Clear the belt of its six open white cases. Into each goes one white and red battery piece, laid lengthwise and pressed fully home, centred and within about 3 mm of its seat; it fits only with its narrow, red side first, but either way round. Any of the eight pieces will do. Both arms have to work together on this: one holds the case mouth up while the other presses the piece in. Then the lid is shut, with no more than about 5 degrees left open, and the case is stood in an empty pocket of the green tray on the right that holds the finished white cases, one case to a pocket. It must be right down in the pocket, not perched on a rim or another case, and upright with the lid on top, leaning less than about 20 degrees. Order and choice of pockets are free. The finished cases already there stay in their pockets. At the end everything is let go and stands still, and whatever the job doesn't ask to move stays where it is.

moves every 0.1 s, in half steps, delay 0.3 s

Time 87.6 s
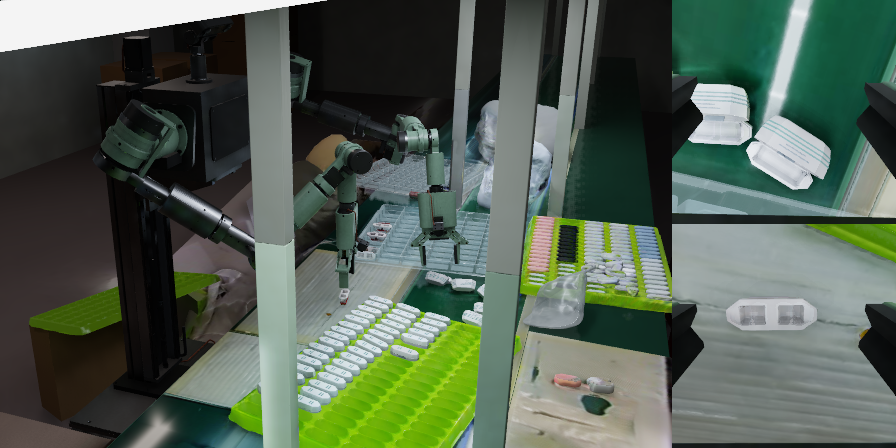C520 R504700682500600500482500402074e456663647 L575699704507596474401510510074e550623799

L506510498
Re505498489
Re505498489
hold
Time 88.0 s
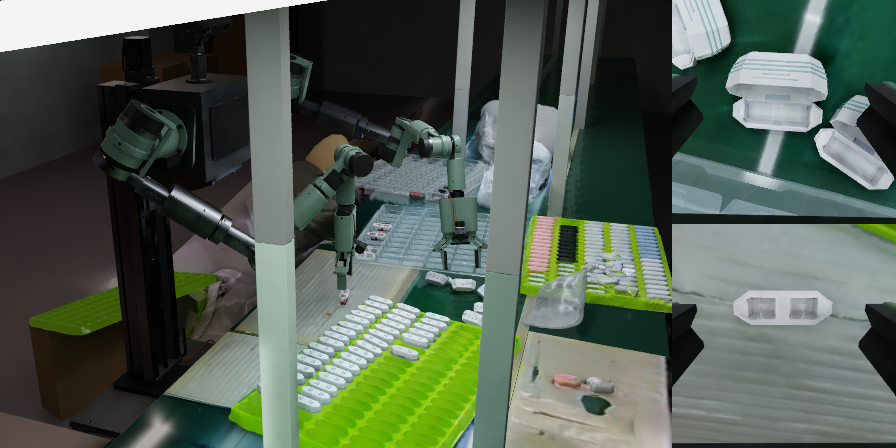C520 R504700682500600500482500402074e456663645 L583703706507596472401510509074e550626803

hold
hold
hold
R499514498 L506516501494502509500
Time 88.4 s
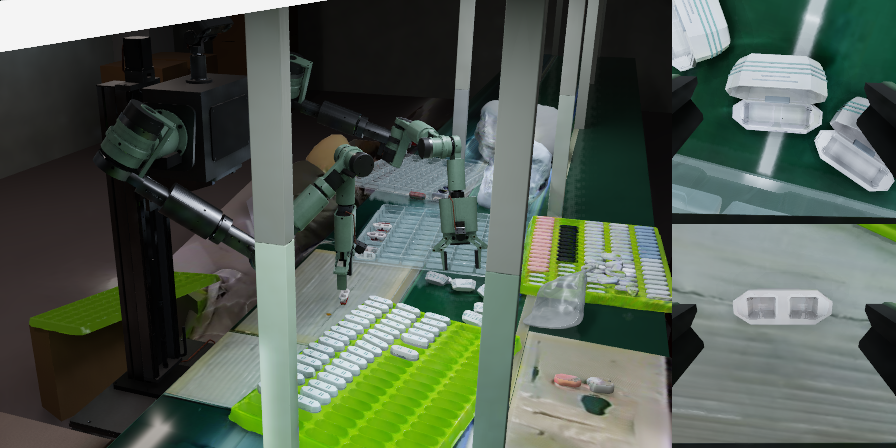C520 R504701682500600500482500402074e456663644 L583703706507596472401510509074e550626802

R497528499 L510532501489506519500
R497532499 L507540496493502514500
R499532498 L502542489497498507500
R499522498499500498495e499506477 L497532488
R498512501499500498495e507500474 L497520492
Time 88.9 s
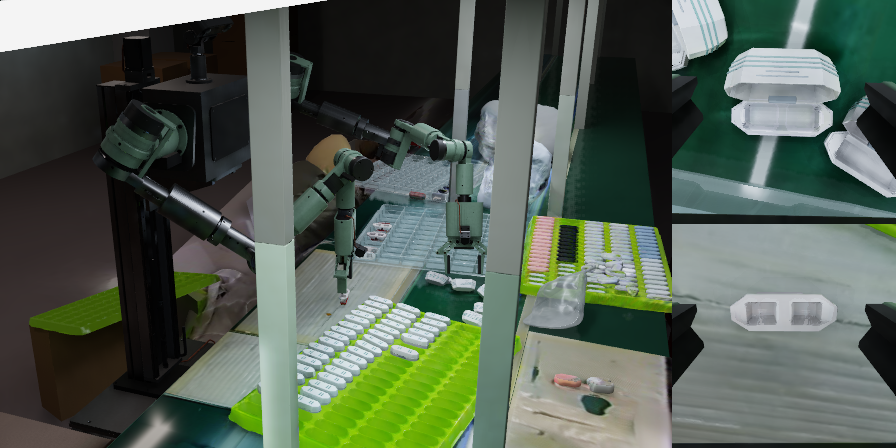C520 R504705682500600500482500402074e455664643 L586709706498594467401502510074e549628802

R500506500500498500495 L501510497500500500495
R499502498500500500491 L500504500500500500495
R500500500500500500491 L500500500500500500495
R500500500500500500491 L498500501500500500491
